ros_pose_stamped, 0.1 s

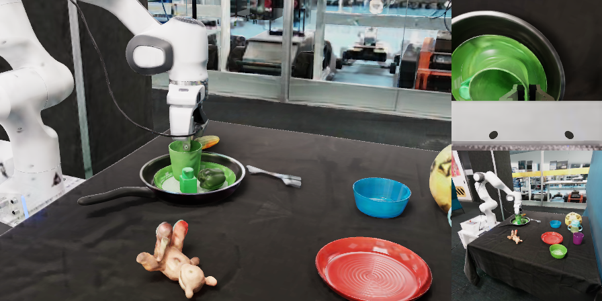R 379 81 83, 0 -7 -100, -28 96 -6, 5. Camera 913 -956 528, -36 86 -37, 92 39 0
pose: {position: {x: 0.3793, y: 0.0807, z: 0.0833}, orientation: {x: 0.141, y: -0.990, z: 0.033, w: 0.007}}
gripper: {position: 0.0054}

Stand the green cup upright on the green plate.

pose: {position: {x: 0.3865, y: 0.0835, z: 0.0802}, orientation: {x: 0.132, y: -0.990, z: 0.042, w: -0.005}}
gripper: {position: 0.0000}
